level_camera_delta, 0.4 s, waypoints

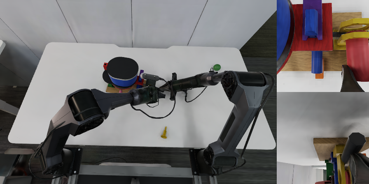R 151 712 374, -74 65 14, -18 0 -98, 0. L 66 684 333, 5 88 47, 98 3 -17, 28. Camera 765, 2 90 44, 100 -2 0

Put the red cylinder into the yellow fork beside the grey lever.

R501504500500500498500 L501499506501500500472
